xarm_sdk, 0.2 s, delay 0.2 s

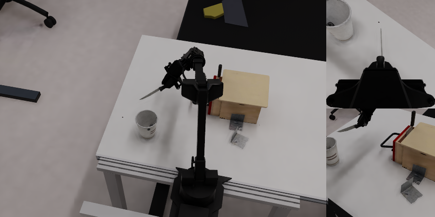R 354 166 102, -29 53 -80, 79 60 11, 12. Camera -529 -17 1118, 60 13 -79, 21 -98 -1
arm.set_servo_cartesian([353.6, 166.2, 102.2, 171.9, -36.5, 131.9])
arm.set_gripper_position(181)

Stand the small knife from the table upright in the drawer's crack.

arm.set_servo_cartesian([354.1, 129.0, 137.8, 168.3, -20.0, 140.3])
arm.set_gripper_position(0)
